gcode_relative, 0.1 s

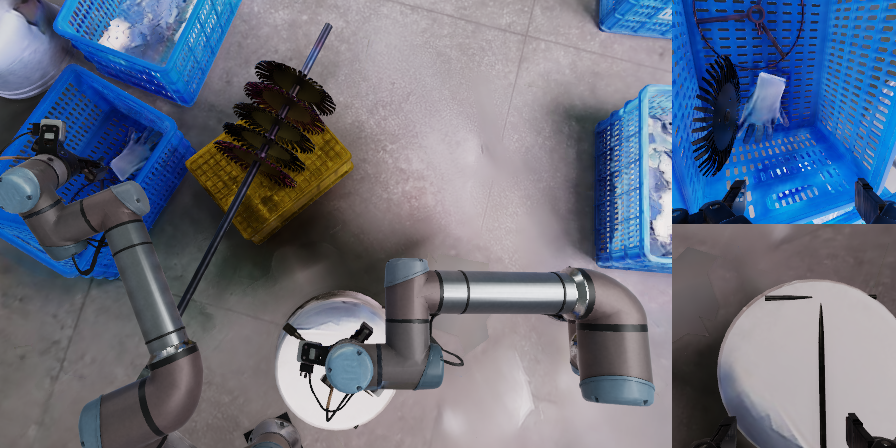R 175 167 354, 0 0 -100, -43 90 0, 88. L 877 525 350, 52 -18 -84, 76 54 36, 87. Camera 278 141 1463, 15 -7 -99, -44 -90 0

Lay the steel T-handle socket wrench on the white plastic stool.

M2
